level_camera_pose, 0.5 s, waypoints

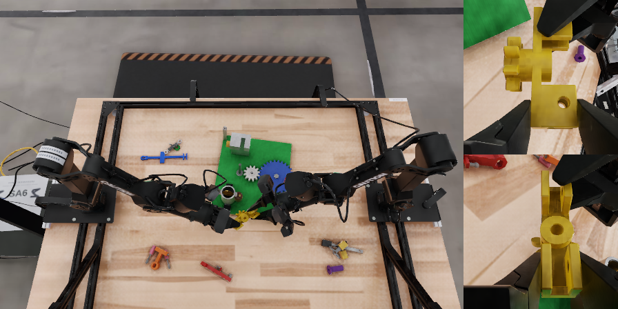R 57 951 255, -86 48 -17, -45 -55 71, 21. L 1 940 222, 86 49 -17, 39 -83 -40, 27. Camera 1042, 0 91 42, 100 1 0
R514738314414548483455445571021 L500735305586549483539417460027

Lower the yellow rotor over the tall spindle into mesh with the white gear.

R514738314414548483455445571004 L500735305586548483538417460037
